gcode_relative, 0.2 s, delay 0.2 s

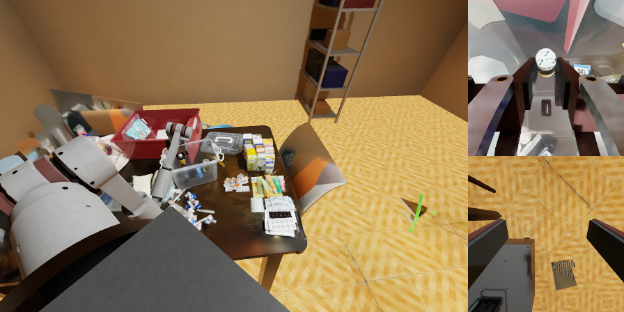R 447 -400 165, 27 3 -96, 1 -100 -3, 78. L 494 753 124, 26 40 -88, 84 -55 0, 20. Base. Head 40 41. Camera 100 34 806, 56 49 -67, 64 -77 -2

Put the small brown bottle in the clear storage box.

T2 G91 G1 X-0.7 Y0.1 Z-17.1 A0.0 B0.0 C0.0 S14.8
